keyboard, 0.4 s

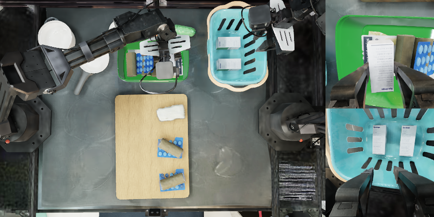R 300 710 222, -29 93 -21, -10 19 98, 31. L 36 788 194, 17 96 -21, -98 15 -9, 35. Camera 868, 2 100 4, 100 -2 0

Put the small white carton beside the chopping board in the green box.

L> d3 f25 s3 e3 l1 x4
